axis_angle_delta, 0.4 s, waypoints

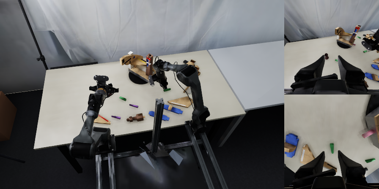R 347 -164 71, 3 -25 -97, 100 5 2, 39. L 247 226 266, 84 -23 -49, -27 -96 -2, 37. Camera -560 166 1146, 62 -12 -78, -18 -98 0

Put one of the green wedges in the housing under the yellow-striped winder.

right position: 0.1 -0.2 -1.3; rotation: -0.42 0.34 0.84 1.7; gripper: 3.7
left position: -0.2 0.1 -0.8; rotation: 0.13 0.97 0.22 1.9
